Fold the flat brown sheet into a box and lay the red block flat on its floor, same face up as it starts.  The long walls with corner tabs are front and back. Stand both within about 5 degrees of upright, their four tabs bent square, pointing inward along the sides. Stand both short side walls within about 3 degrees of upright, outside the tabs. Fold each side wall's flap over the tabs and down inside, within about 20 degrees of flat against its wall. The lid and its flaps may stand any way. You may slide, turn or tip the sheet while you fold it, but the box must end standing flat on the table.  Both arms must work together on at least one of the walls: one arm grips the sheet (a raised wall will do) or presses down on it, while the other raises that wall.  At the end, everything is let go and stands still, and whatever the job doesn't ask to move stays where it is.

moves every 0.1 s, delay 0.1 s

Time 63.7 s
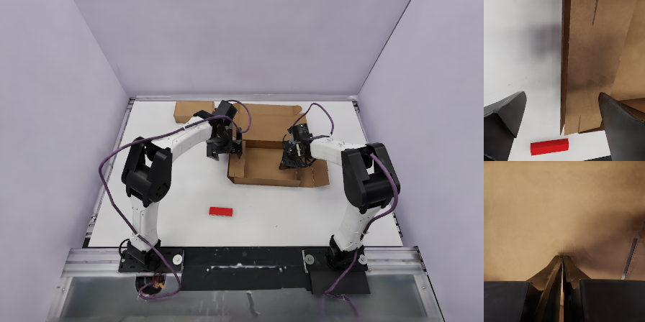C559 R550709373475590536596528497000 L493695374519594527598481498086

R501506496 L505477505505501493500
R502506496 L504478505505501494500
R502506496 L504478504505501494500
R502506496 L503480504505501494500
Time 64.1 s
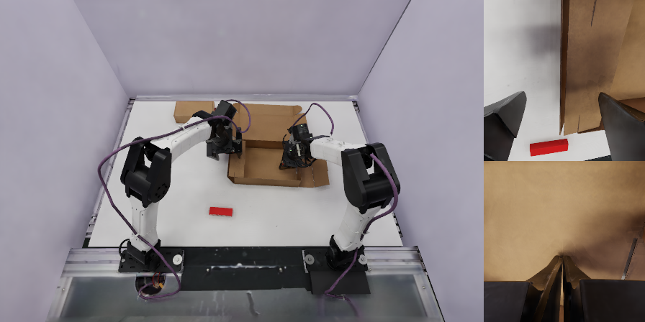C559 R550709373475590536596528497000 L493694375521594528598479498086

R502506496 L502486503503501496500
R502506496 L501496501
R502506496 L500505500
R502506496 L500507499
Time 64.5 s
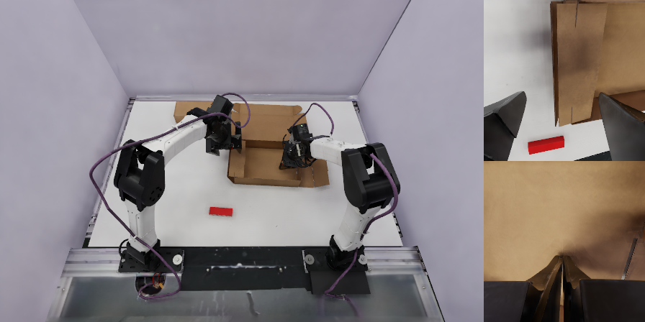C559 R550709373475590536596528497000 L494688376526591532597474496086

R502506496 L500507499
R502506496 L500506499
R502506496 L500506499
R502506496 L500506499
R502506496 L500506499
R502506496 L500506500
R502506496 L500504500
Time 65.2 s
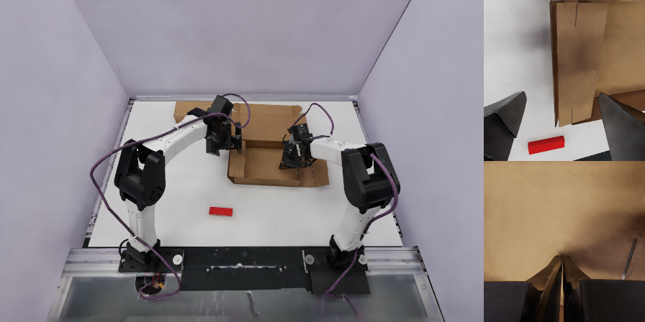C559 R550709373475590536596528497000 L494689376525591532597474496086

R502506496
R502506496
R502506496 L500497500
R502506496 L500497500
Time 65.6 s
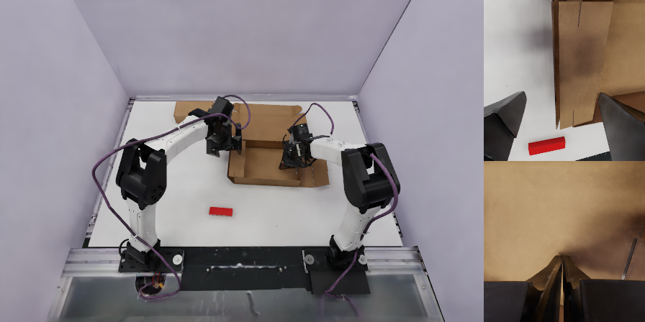C559 R550709373475590536596528497000 L494690376525592530597475496086

R501506496 L500497500
R502506496 L500497500
R502506496 L500497500
R502506496 L501497501
R502506496 L503505505502501491500
R502506496 L506512510503502483500
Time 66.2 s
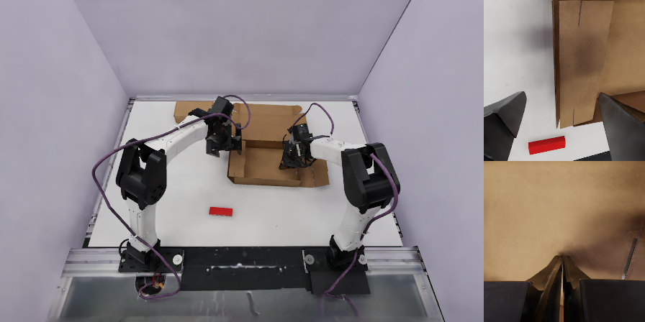C559 R550709373475590536596528497000 L494690376525592530597475496086

R502506496 L502523507502501480500
R502506496 L498525503500500481500
R502506496 L503513502502500485493
R502506496 L510502503503500488493
